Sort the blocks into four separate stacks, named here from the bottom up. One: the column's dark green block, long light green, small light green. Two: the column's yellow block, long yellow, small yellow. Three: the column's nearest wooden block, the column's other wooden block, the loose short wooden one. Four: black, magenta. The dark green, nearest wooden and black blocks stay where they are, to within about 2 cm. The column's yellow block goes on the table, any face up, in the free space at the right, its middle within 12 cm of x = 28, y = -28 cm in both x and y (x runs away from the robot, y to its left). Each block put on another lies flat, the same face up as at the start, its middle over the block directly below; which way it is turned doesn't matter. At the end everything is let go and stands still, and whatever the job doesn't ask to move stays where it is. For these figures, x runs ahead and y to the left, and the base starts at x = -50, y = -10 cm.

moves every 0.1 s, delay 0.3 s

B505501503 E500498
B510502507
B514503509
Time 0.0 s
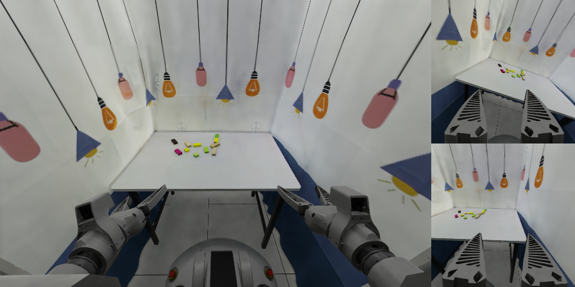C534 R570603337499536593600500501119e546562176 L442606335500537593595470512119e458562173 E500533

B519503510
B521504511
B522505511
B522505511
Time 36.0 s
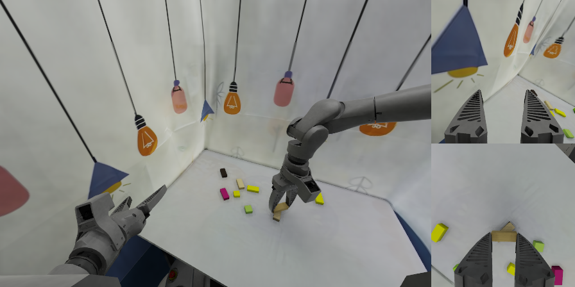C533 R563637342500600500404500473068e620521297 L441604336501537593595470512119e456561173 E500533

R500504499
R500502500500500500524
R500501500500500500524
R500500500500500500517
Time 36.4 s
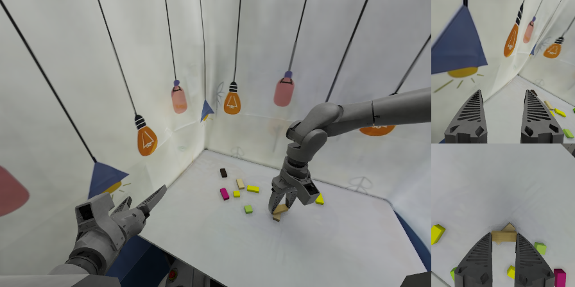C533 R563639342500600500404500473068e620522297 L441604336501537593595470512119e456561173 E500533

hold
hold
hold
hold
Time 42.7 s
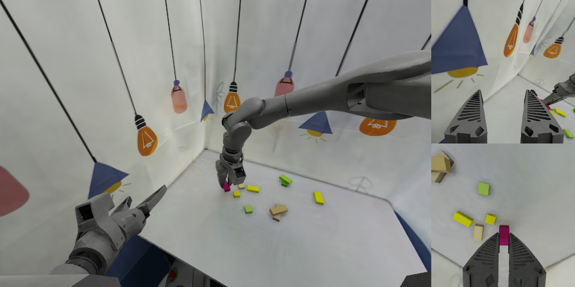C533 R510635372494598520405501469025e586525323 L441604336501537593595470512119e456561173 E500533

R498495530
R497498529
R497500528
R496501524
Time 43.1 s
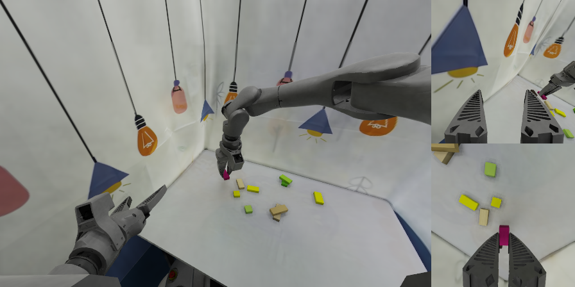C533 R510631385494598520405500469025e579526325 L441604336501537593595470512119e456561173 E500533

R495500515
R495503510
R496504510
R497505508
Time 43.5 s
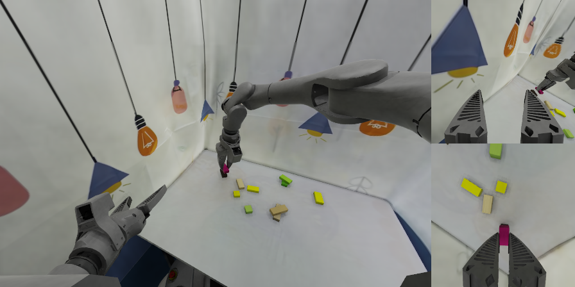C533 R510631396494598520405501469025e570529326 L441604336501537593595470512119e456561173 E500533

R497504506
R497503503
R498503501
R499505499
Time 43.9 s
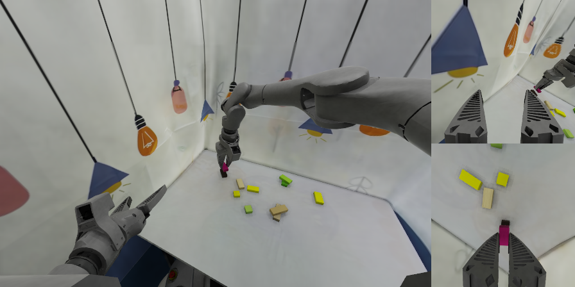C533 R510633400494598520405500469025e564532326 L441604336501537593595470512119e456561173 E500533

R500506499
R500506499
R500505499
R500503500
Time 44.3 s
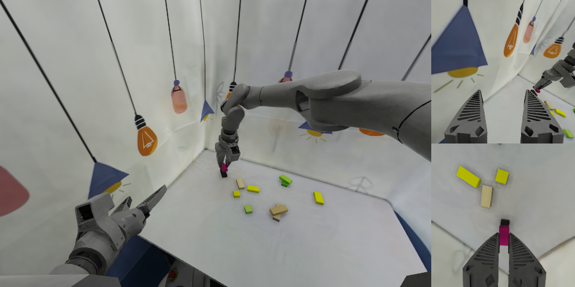C533 R509634401493598520405500469025e562533326 L441604336501537593595470512119e456561173 E500533

hold
hold
hold
R500503500
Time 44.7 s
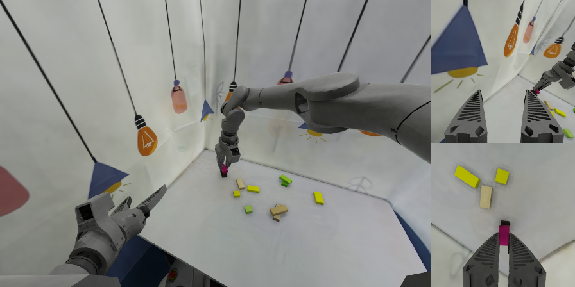C533 R509636401493598520405500469025e562534326 L441604336501537593595470512119e456561173 E500533

R500506500
R500507499
R499507500
R499505500
R500504500
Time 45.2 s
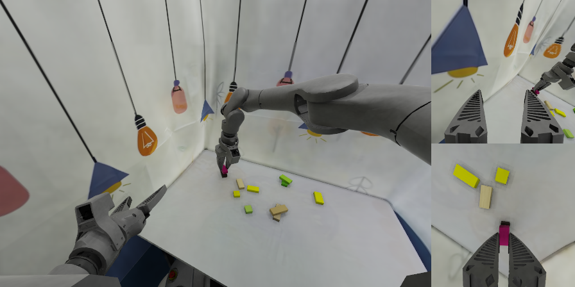C533 R510637401493598520405500469025e562535326 L441604336501537593595470512119e456561173 E500533

R500502500500500500523
R500501500500500500523
R500500500500500500517
hold
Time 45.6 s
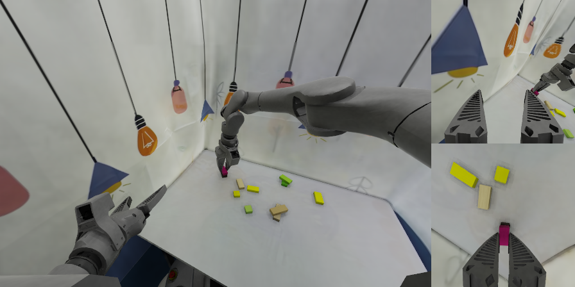C533 R509639400493598520405500469028e561536325 L441604336501537593595470512119e456561173 E500533

hold
hold
hold
R500496500
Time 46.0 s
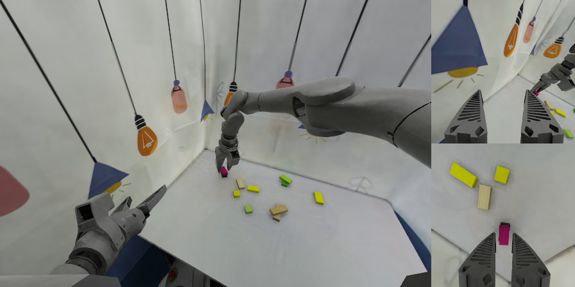C533 R509640400494598520405500469046e561536326 L441604336501537593595470512119e456561173 E500533

R500493500
R499488501
R498484501
R505480493498502499496
R511478486495505499500
R518482481494505499500
R523488477495505499500
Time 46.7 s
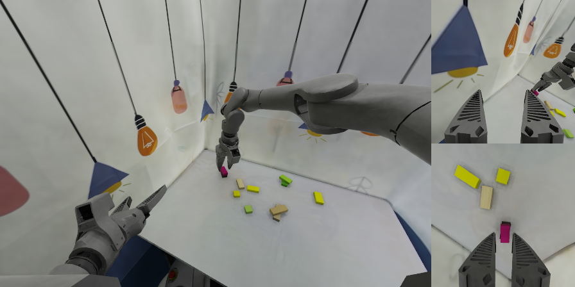C533 R511636400495598519405501470046e563534326 L441604336501537593595470512119e456561173 E500533

R522491479495504499500
R523495482495505499500
R522498481496505499500
R519499483496504500500
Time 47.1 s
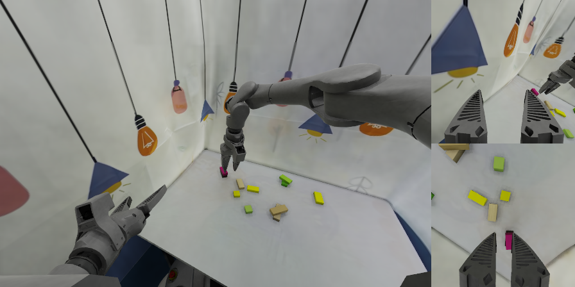C533 R518632391498599511403500476043e570530326 L441604336501537593595470512119e456561173 E500533

R513498489497503500500
R510501492497503499500
R508504492497503500500
R507505494497503500500
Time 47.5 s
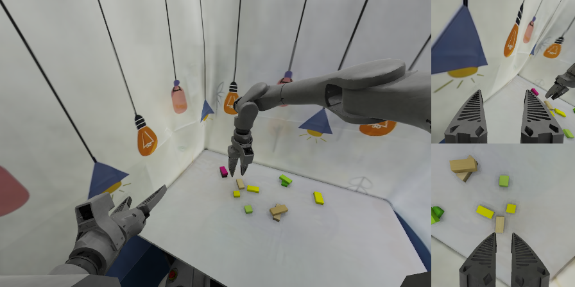C533 R526632384499600505402500482043e578529325 L441604336501537593595470512119e456561173 E500533

R506505493497502500500
R504504494
R501504495
R500505496
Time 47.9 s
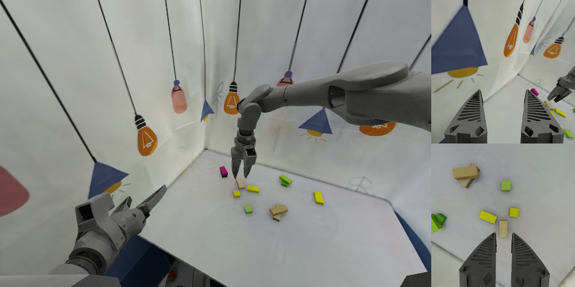C533 R529634382500600502401500486043e580529324 L441604336501537593595470512119e456561173 E500533

R500506498
R500506499
R500506500
R500503500
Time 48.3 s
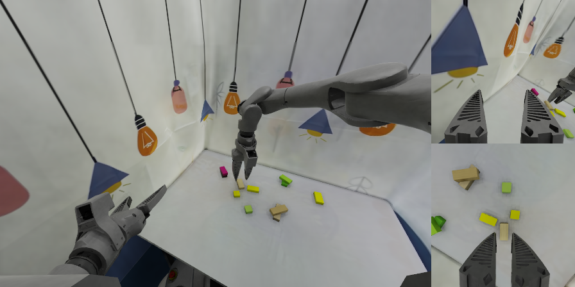C533 R530635380500600501401500486043e580530324 L441604336501537593595470512119e456561173 E500533

hold
hold
hold
R499508500
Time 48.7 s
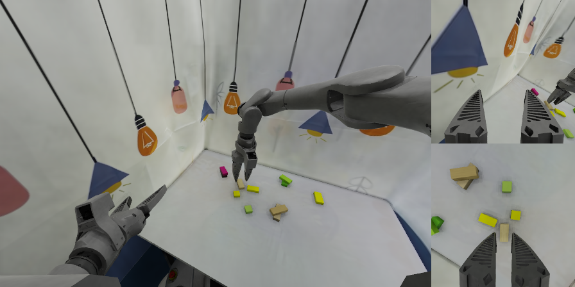C533 R530637380500600501401500486043e580531324 L441604336501537593595470512119e456561173 E500533

R499516501
R500517500
R499513499
R499508500
R499506500
R500503500500501500470
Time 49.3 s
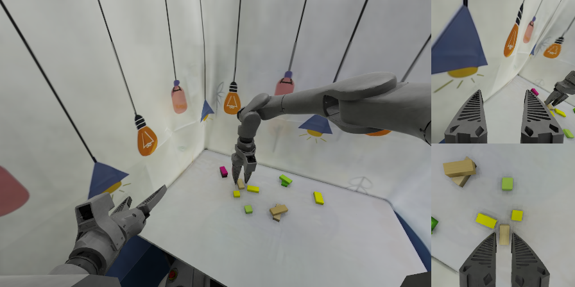C533 R530642381500600501401500486043e578534324 L441604336501537593595470512119e456561173 E500533

R500501500500501500470
R500500499500500500488
R500500499499500500488
R500500499499500500488
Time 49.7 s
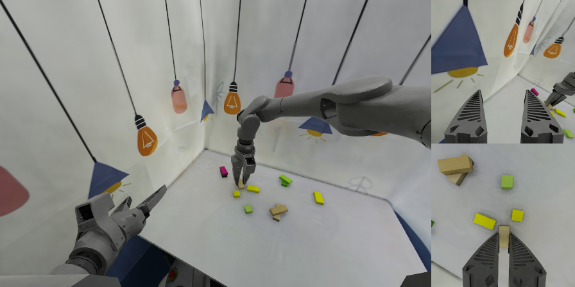C533 R530644381500600501401500487026e578535324 L441604336501537593595470512119e456561173 E500533

R499497498
R499493498
R500488499
R501484502
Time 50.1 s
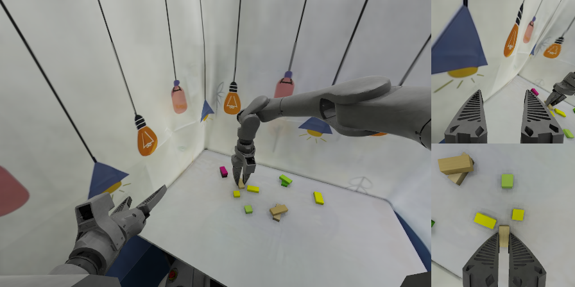C533 R530644381500600501401500487026e578535324 L441604336501537593595470512119e456561173 E500533

R506478497
R510472490
R517473486
R522477482
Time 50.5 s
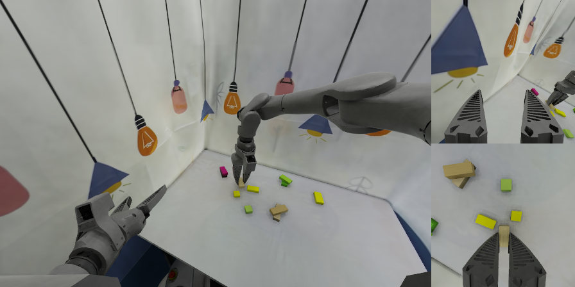C533 R530640379500600499401500487026e580533324 L441604336501537593595470512119e456561173 E500533

R523480481
R523484480
R524487478
R525488478
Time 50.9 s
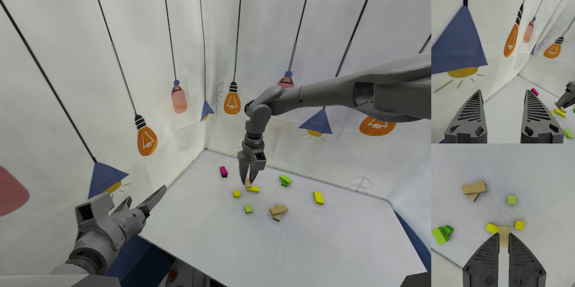C533 R536632371500600499401500486026e592525320 L441604336501537593595470512119e456561173 E500533

R526491479
R527493479
R527494478
R526497478
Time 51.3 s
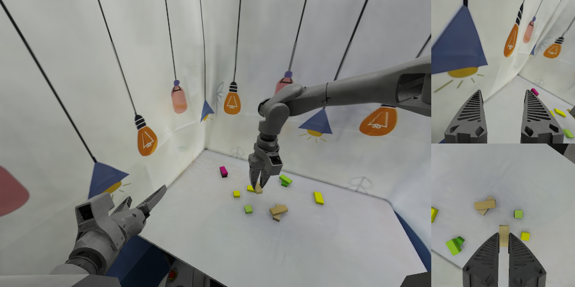C533 R545628360500600499401499486026e605521313 L441604336501537593595470512119e456561173 E500533

R524499480e522495476
R521499484e517494479
R513496493
R510499495
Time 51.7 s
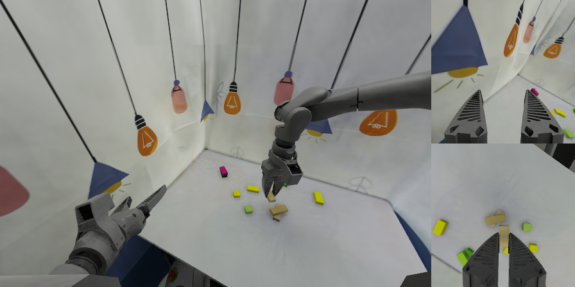C533 R556628349500600499401500486026e615520303 L441604336501537593595470512119e456561173 E500533

R509503495
R508503496
R507502497
R506502498
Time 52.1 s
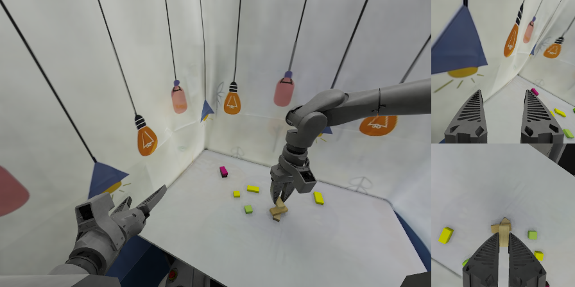C533 R561629344500600499401500486026e621520296 L441604336501537593595470512119e456561173 E500533

R504500501
R502501503e499493501
R501503504e498493503
R500501508
